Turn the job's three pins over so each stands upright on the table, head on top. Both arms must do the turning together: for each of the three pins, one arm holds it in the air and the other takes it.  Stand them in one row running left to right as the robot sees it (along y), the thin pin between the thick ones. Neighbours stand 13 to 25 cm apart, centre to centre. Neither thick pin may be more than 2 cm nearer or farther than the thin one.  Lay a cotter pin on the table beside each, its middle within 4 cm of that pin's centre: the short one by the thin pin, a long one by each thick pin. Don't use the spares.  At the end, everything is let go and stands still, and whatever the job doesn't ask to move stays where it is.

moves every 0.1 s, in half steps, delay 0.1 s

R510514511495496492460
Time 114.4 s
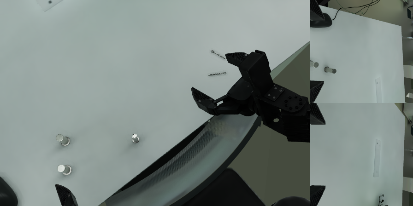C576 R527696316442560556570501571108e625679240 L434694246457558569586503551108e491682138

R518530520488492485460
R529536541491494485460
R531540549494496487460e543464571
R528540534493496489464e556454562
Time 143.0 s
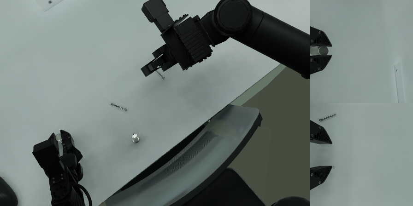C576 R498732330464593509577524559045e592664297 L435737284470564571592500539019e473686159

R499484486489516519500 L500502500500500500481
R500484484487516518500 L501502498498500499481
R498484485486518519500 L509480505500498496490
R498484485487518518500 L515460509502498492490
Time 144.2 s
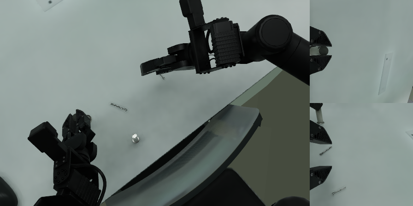C576 R495722324436577505575561525045e608671284 L449723295482565574583469547019e482689171

R494486480486516519500e515526453 L544478539512488465490e517502522
R493486481486518519500 L536482534513488468490e504500512
R493486481487516518500 L528490527509488470490
R494488482487516518500 L534488528511488467490
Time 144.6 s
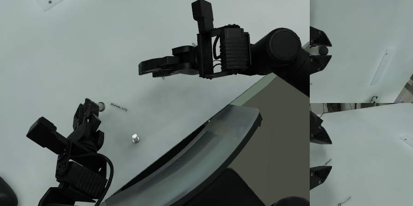C576 R493717320426567506568573510045e611676275 L458720302492562578567446550019e487690176

R493488484486518519500 L528488527512488465490e515502507
R493490484486518519500 L526492523512488465490e504500498
R492490486486516519500 L522498518510488469490
R493490489487516520500 L526496518511488467490
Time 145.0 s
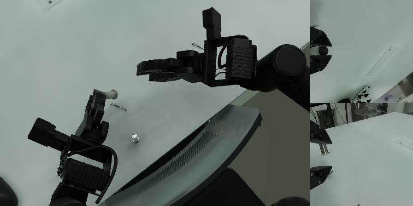C576 R492714318418557510557582495045e613679266 L464718307499556583547427550019e491690178

R495492490489516519500 L523494516509488466490e502500492
R496496488487516518500 L521496515509488466490e497500489
R494494491486518519500 L518498513510488469490
R493496493486518519500 L519500511511490467490
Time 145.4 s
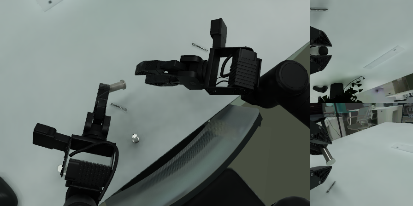C576 R490712317413548515545588483045e613682258 L467717310504550587525416548019e492690177

R493498493487516518500 L519496511512488465490e504500490
R493498493488516516500 L511498509510488469490e498500487
R496500495491510511500 L511502505504496482490
R495500497493508507500 L509500505504494482490
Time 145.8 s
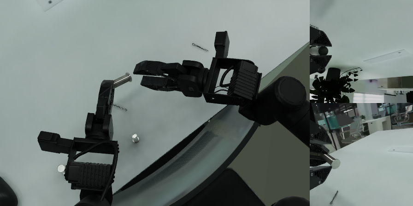C576 R488711315410538521531590471045e612684250 L471716313508542590501409542019e494690176

R494500501495510509500 L507494507508490475490
R495500497495506509500e508498495 L509496505508492479490e488500485
R495504497e511494509 L509500505506492478490e483500485
R496508500 L512498507508492472490
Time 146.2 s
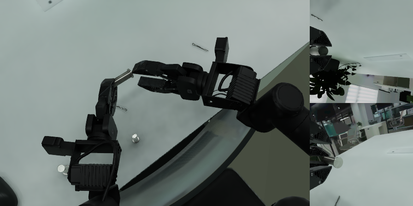C576 R487711316409534524526591467045e612685248 L471716314508536593482409537019e494690175

R494502499 L510498506507494481490
L502500501503498495490
hold
L498496499
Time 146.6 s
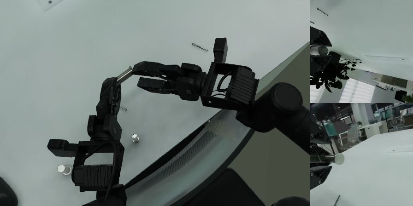C576 R487712316409534523526591467045e612684249 L473716315508533594474409534019e495691174

L498496499
L500496500
L500496500
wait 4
R485506505
R470514507
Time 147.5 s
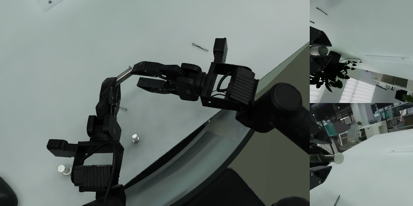C576 R486712316409534524526591467045e611685249 L473715315508532594475409533019e494690174

R467514508
R471512506 Le462498486
R480508506500500500460e494498522 Le452498482
R485506502500500500460e501496522
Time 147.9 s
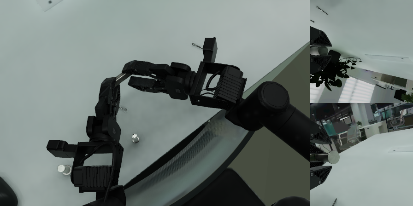C576 R480714317409534524525591466036e607686251 L472716314508533594475409534019e491690173

R494506501501500498465 L503498502
R497502501500500500482 Le478498494
R500502500500500500482 Le479498492
R500500500500500500481
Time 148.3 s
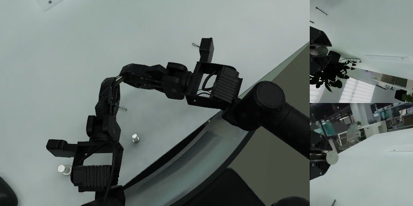C576 R479715317409534524525591467019e607686253 L472715315508532594475409533019e489690172

L503500499500500500522
L503500499500500500522
L501502498498500499519e475496492
L492504498498498499508e475496492
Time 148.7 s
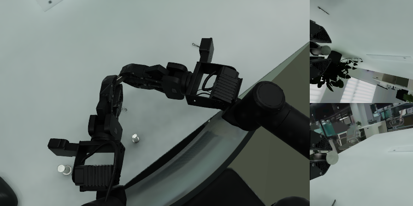C576 R479715318409534524525591467019e607685254 L474715315509532594474409533036e488690171

R519502514504498498490 L497498482499502506507
R537504527508496495490 L501496463498504508505
R554508542513496489490 L500502462496508514500
R560514544518494485490 L503506472495510520500e447486468
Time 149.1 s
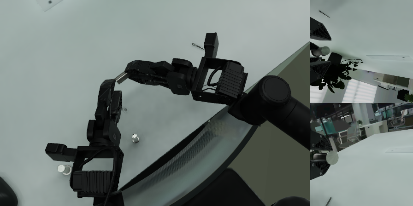C576 R483715321410536523528591471019e610684256 L473714310509533594479408535044e484689167

R560514544520494486490 L505504477494512522500e444486473
R559516541521494485490 L507502476494514522500
R560518539521492485490 L507504476494512522500
R554514538518494485490 L505506477495510520500
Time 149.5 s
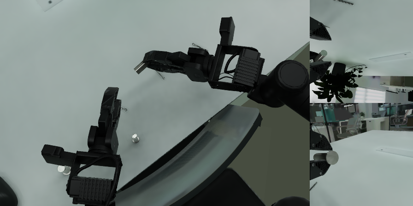C576 R496718330413542525540591488019e618678263 L474715305512540591500408540044e476687162

R555516541521494485490 L508504475494514522500
R556516539524490484490 L508508472492516525500
R547516531517494487490 L505504480495510520500
R545514530518494485490 L508506479494512522500
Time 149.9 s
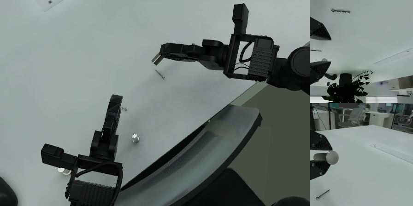C576 R506721337416546527549587502019e624673268 L475716301513545588517411543044e471685159

R551520531526490481490 L513508471492516528500
R554520538530490478490 L512508470493518531500
R550520533529490480490 L514510469493518531500
R543518529529490480490 L513510468493518531500
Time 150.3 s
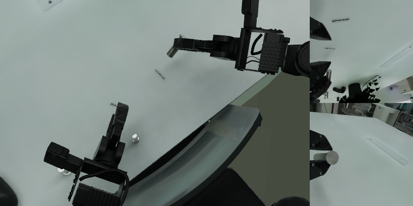C576 R516725345421552531560576525019e629667271 L478718295512553584543421544044e466682156

R543520526527490479490 L514510469491518530500
R536516522527488479490 L514512469490518531500
R534516521529490480490e511490502 L516512470493520531500
R527516517528490482490e508494498 L518512471493520531500
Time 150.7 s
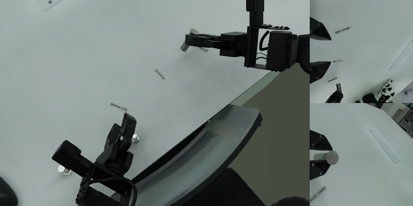C576 R523728350426557536567561542019e631664274 L480720289510560579564435541044e461680155

R526516516528490482490 L515514472491518530500
R522514514529490480490 L517512473491518530500
R520514513527490479490 L514514473493518531500e489494503
R518516509527488479490 L515514479493520531500e490496508
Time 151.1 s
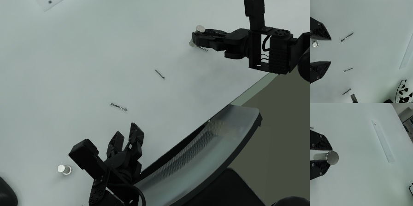C576 R529732354432559544571537559019e633662274 L482723283504567574584458534044e457678156

R517514510529488480490 L517514480491518530500
R515516507529490480490 L517510484492518528500
R513516506529490480490 L516512486492520528500
R510514504525490482490 L512512488493520531500
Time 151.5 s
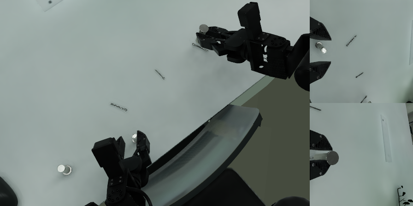C576 R532734356437558552570512571019e634661274 L484727280497572569595481524044e456678159

R510514504521492485490 L512510491493518526500
R507508504512496491490 L513508494495512516500
R504506505 L509508496496508510500
R505506508 L508512495496506510500
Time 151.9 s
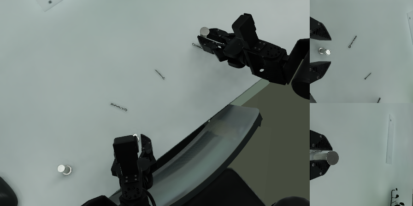C576 R533737356439558555567501574019e634661274 L485728279492574567599496516044e455677163

R504506505 L505512496499504506500
R501508503 L507512497
R501508503 L504514498
R499504502 L504510498
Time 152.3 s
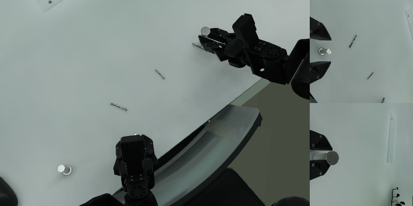C576 R534739357440558555567500574019e633661274 L485730280490574567599501514044e455678164

L505506496
L505504496
L503504495
L503504495
L503504495
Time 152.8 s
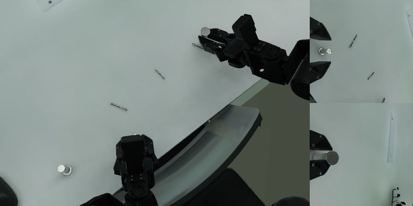C576 R534739357439557555567500574019e633662274 L486730280490574567599501514044e455678164

L502504497
hold
hold
hold
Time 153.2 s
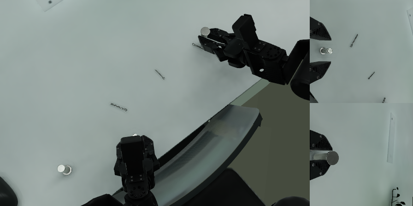C576 R534739357439557555567500574019e633662274 L486731279491574567599500513044e455678165

hold
R500508500 L498512511500500500491
R500516500 L498526522500500500491
R499518497 L498526527500500500493
R499512497 L498524522
R500506500500500500524 L497516517500500500463
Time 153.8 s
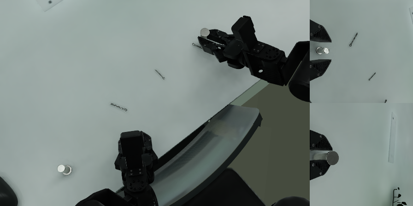C576 R534741357439557555567500574019e632663274 L485735283491574566599500513036e456678167

R501506498498500499524 L500512512500500500464
R502504497498500499521 L499504509500500500475
R501506494498500499508 L501502503499500502487
R507484488498500499506 L500502500499500502487
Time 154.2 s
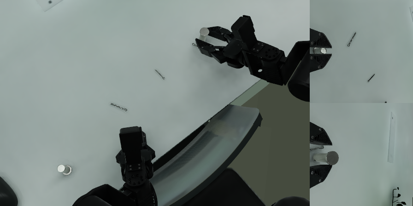C576 R533741358439557556568500574041e633662274 L485737285491574566599500513013e456679169

R515462483498500499505 L501502498500500500487
R515442479 L502492501
R512440472 L499480502501500498490
R509440470 L499472506502498497490
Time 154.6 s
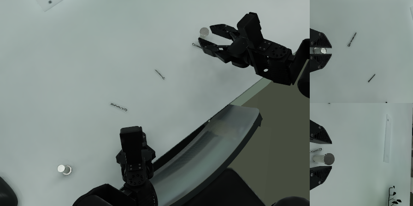C576 R535731355439557556568501573046e637657274 L485737285491575566599499513013e456679169

R504442467496500500500 L494472510504494490490
R497442463491502504500 L497476512503492483490
R492440463490502505500e523470493 L496476514504492482490
R499466476e514486492 L495486509504494490490
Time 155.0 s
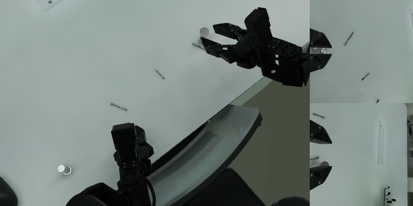C576 R534718348438557554569506572046e643648275 L485732286495574567598491517013e456679169

R490468475492502505500 L493488507504494490490
R481462462485506509500 L496486510503492483490
R471446459484506511500 L492484514504490482490
R483468473490502505500 L492490509502494489490
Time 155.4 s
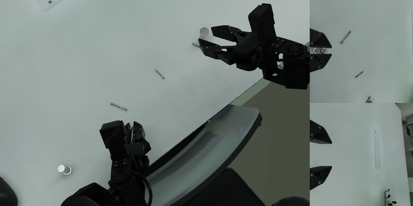C576 R531709342437558551570516569046e645646274 L484729288500573569596480521013e456679168

R476472474489502507500 L494490510503494488490
R466470460482506510500 L495484516503492483490e514508499
R457462459484506511500 L492484516504490482490e517510499
R452468459483504513500 L493484519504488479490
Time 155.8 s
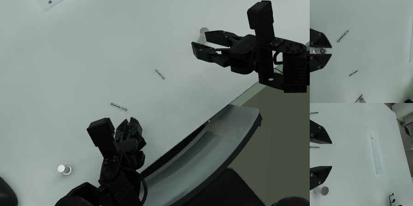C576 R524702335435559547572529563046e644648274 L483726291505571570591468526013e457680167

R446472458479506515500 L490486520505488477490
R459480468485504512500e479538496 L491486518503490483490
R453484469484504514500e472546492 L491490518503490480490
R446492462476508516500 L492484525507488474490
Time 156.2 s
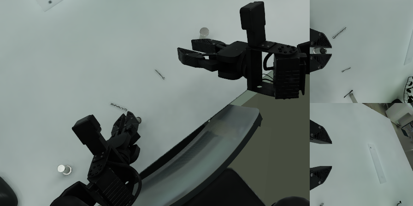C576 R515697328431558542571544556046e639655273 L482724295510568572583454531013e459681168

R441496462472508518500 L486484527505484473490
R443500467474510519500 L488486528505486473490
R448506473475510518500 L488486528506486471490
R451512472472508518500 L484488526505484473490
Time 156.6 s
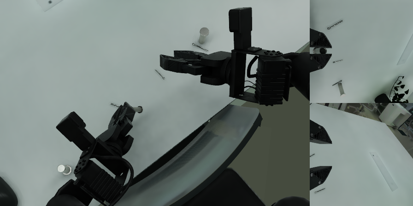C576 R504697321426556536567562541046e632665270 L480721300517563576568437537013e462682169

R460516480472508518500 L488488528505486473490
R464518483472510518500 L490488527506486471490
R467520485473510517500 L487490525506486471490
R469522486472508518500 L489492522506486471490
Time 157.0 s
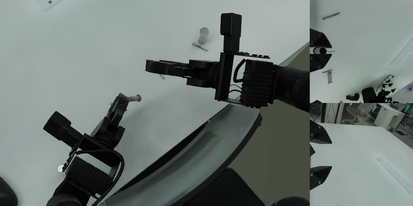C576 R497700318421553532561576525046e626672267 L478719305521556580552425540013e465684171

R476524490472508518500 L490494520505484473490
R479524492473510517500 L491494518503486472490
R481524493473510517500e477526465 L494494517504486470490
R485524491472508518500 L489494519506486471490
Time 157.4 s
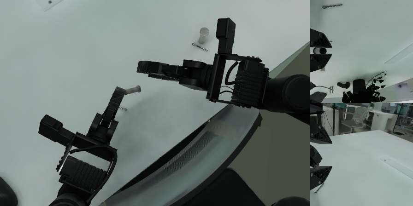C576 R491704317416547527549587503046e621677261 L476717310524548585528413541013e469685172

R489524495472510518500 L495496516506486471490
R492524498473510517500 L492496514505486473490
R493522496473510517500 L494496513503486472490
R494520499474508515500 L493496512504486474490
